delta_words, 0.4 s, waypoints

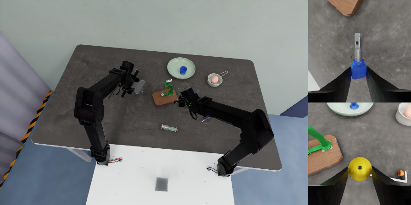R 208 832 515, 6 77 64, 100 0 -9, 44. L -112 823 608, 20 90 40, -52 44 -73, 27. Camera 911, 1 86 52, 100 -1 0

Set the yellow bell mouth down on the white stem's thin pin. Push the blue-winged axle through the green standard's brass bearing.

R left 88 up 17 near 2 tipnear 1 cw 3 close 19 L right 28 up 33 away 51 tipaway 10 cw 12 tipright 12 close 20
